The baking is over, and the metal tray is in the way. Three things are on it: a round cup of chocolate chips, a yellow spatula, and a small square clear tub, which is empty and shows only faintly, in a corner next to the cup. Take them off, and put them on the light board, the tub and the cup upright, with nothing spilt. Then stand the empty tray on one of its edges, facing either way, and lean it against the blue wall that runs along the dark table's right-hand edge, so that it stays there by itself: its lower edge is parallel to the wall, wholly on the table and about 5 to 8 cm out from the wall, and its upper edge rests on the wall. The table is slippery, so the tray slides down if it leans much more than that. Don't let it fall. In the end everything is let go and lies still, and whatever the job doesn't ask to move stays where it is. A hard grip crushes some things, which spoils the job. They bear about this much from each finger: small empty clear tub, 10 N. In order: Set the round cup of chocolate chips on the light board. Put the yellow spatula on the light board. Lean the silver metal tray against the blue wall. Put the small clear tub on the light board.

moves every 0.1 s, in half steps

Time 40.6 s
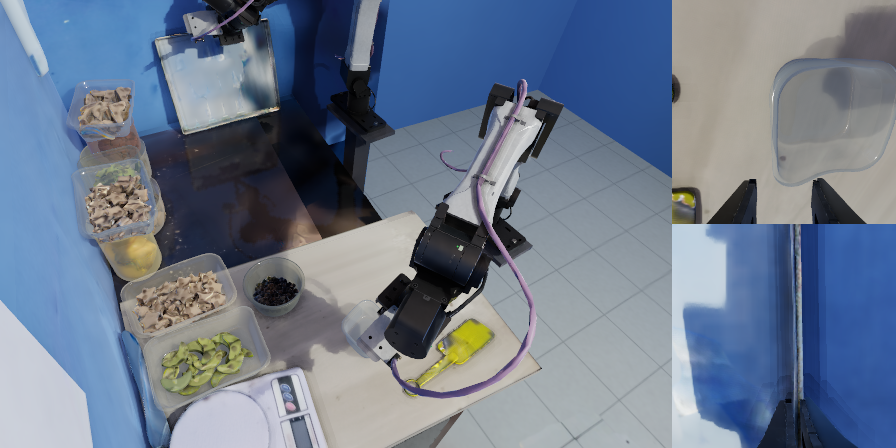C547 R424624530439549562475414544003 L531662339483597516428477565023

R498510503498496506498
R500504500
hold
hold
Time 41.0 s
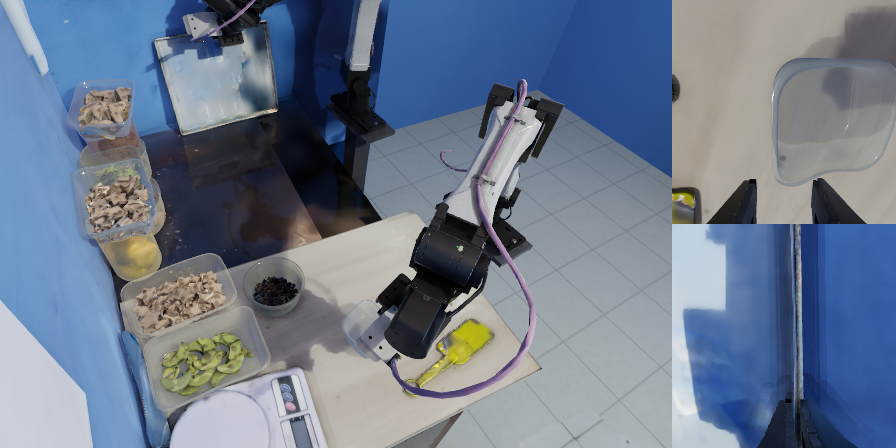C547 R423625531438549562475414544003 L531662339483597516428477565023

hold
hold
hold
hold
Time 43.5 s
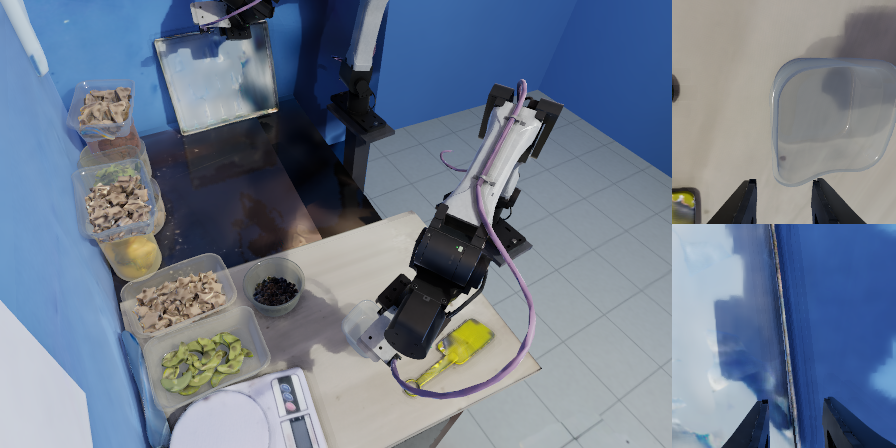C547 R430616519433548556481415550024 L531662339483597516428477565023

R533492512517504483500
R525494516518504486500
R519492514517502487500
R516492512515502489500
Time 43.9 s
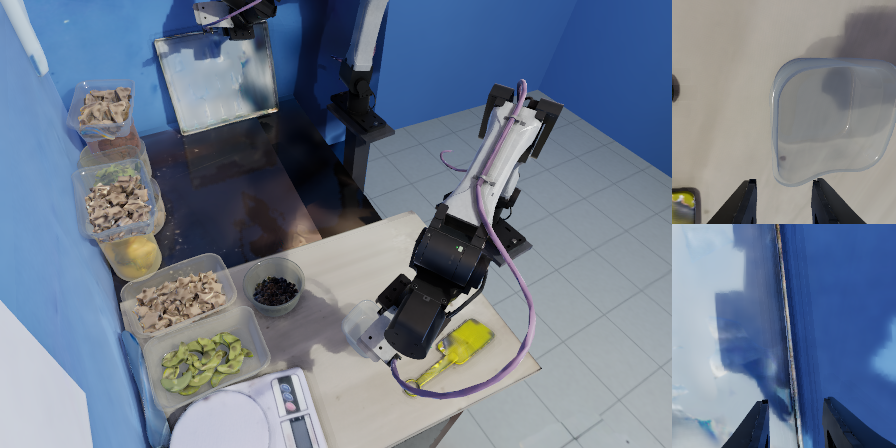C547 R432616520435549558480415549024 L531662339483597516428477565023

R516492512515500489500
R513492509514500488500
R510496507511500488500
R506498505509498491500
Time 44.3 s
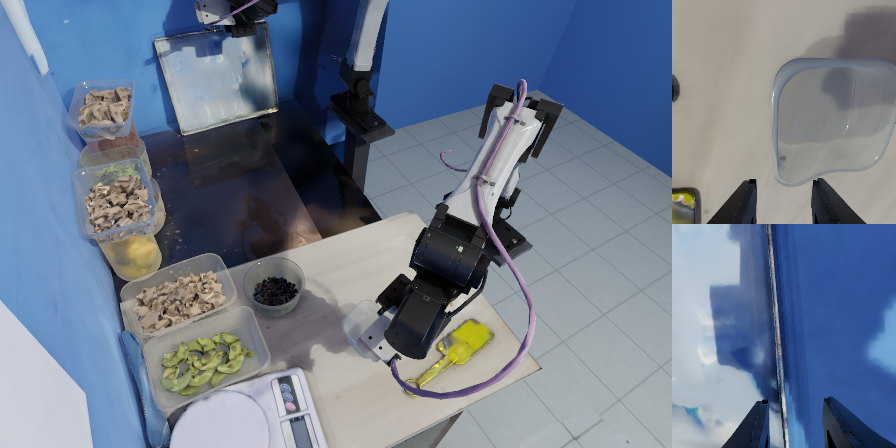C547 R434614521436548561478414545024 L531662339483597516428477565023

R503506502505498494500
R502510501504498495500
R500510500
R500510500
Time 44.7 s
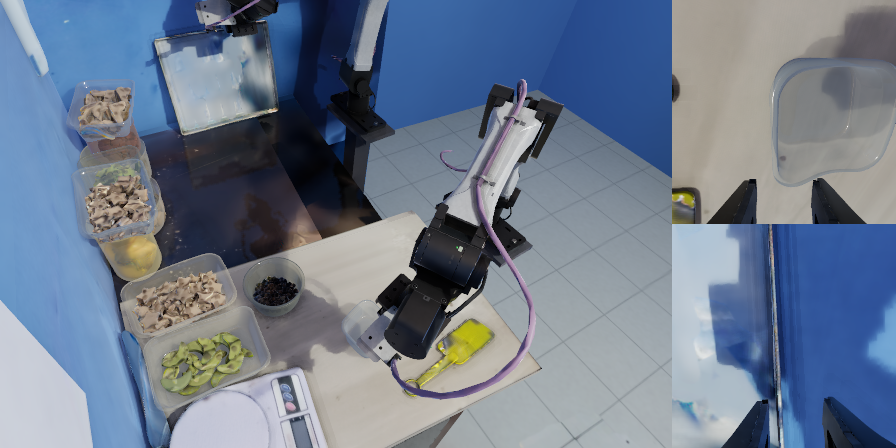C547 R434614521437548561476413543024 L531662339483597516428477565023

R500510500
R500508500
R498506499
hold
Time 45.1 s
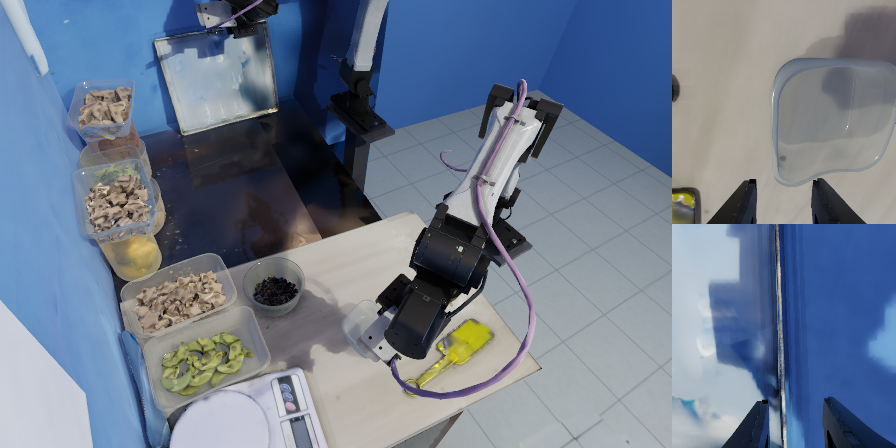C547 R434615521437548561475413543024 L531662339483597516428477565023

hold
hold
hold
hold
hold
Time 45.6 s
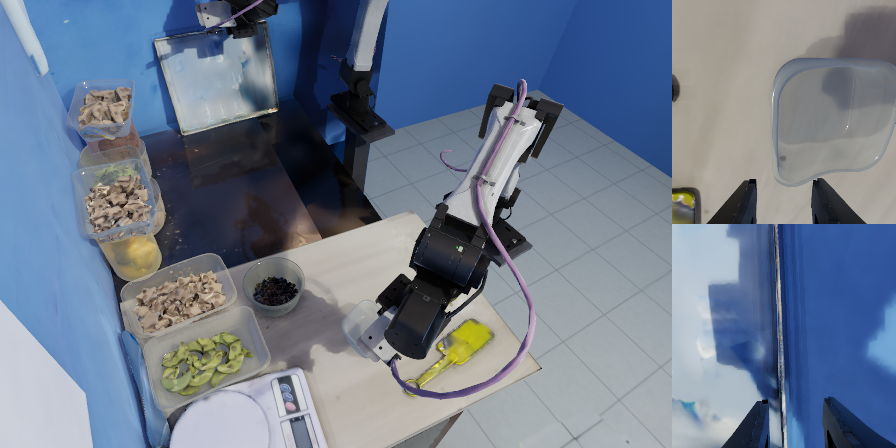C547 R434615521437548561476413543024 L531662339483597516428477565023

hold
hold
hold
hold
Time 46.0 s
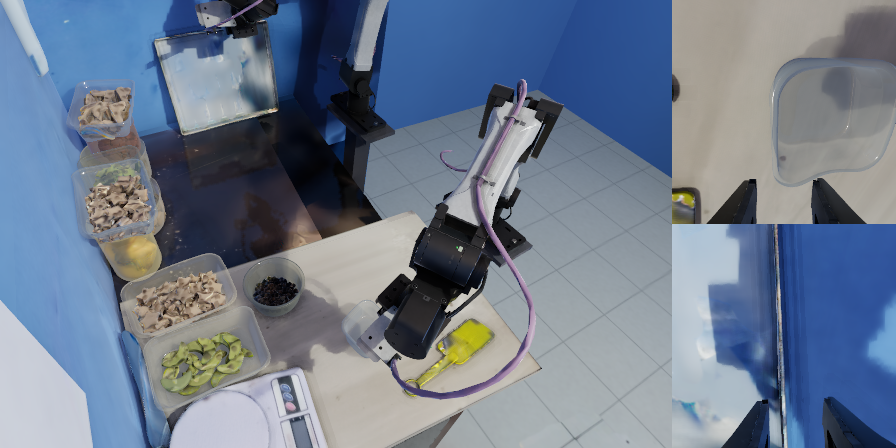C547 R434615521437548561476413543024 L531662339483597516428477565023

hold
hold
hold
hold
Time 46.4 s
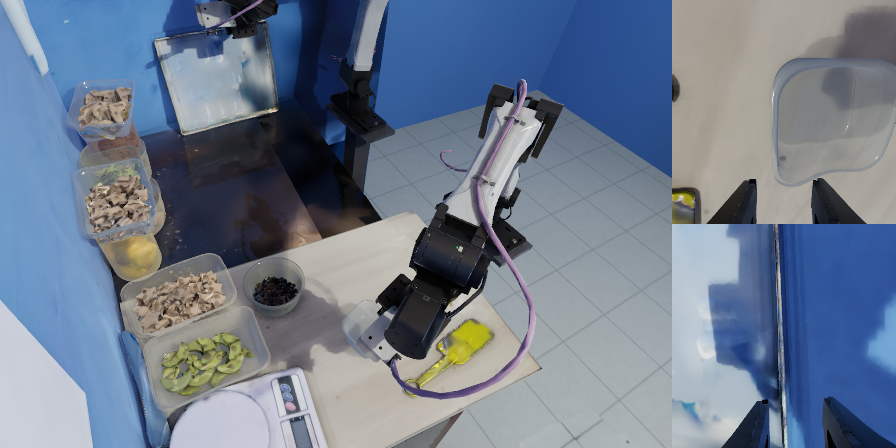C547 R434615521437548561476413543024 L531662339483597516428477565023

done
